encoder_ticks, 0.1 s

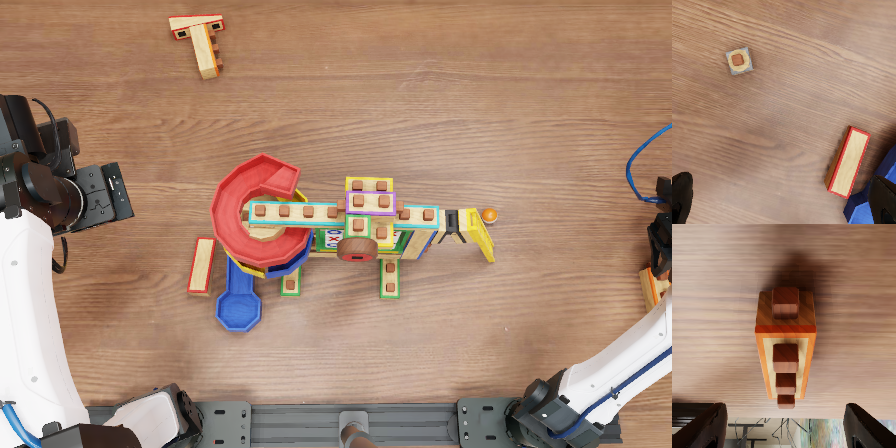R joints -38 125 94 -83 19 -36, 219 -492 76, -50 -1 -87, 3 -100 0, 56. L joints 20 78 74 -68 1 2, 273 345 221, 29 8 -95, 30 -95 1, 83. Camera 26 42 910, 31 -2 -95, -1 -100 2
1616,3475,3122,1102,2260,1643,56,2272,2935,2892,1270,2060,2071,83

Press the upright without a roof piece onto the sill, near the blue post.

1616,3483,3118,1102,2264,1639,55,2272,2935,2892,1270,2060,2071,83
